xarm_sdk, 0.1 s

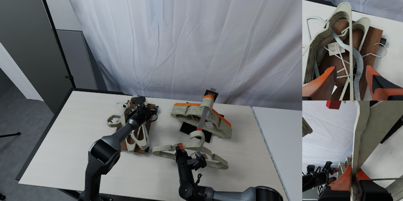R 265 -85 200, 96 9 -26, -20 -40 -90, 5. L 474 138 158, 57 15 -81, 26 -96 1, 50. Camera -95 46 946, 66 4 -75, 9 -100 2
right.set_servo_cartesian([265.3, -84.8, 200.0, -105.9, -21.3, -78.8])
right.set_gripper_position(46)
left.set_servo_cartesian([474.2, 138.5, 158.2, 179.2, -35.9, 15.7])
left.set_gripper_position(424)

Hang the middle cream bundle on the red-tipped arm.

right.set_servo_cartesian([266.5, -93.2, 191.3, -106.5, -24.2, -79.6])
right.set_gripper_position(0)
left.set_servo_cartesian([472.6, 139.6, 156.2, 179.7, -35.3, 15.9])
left.set_gripper_position(428)
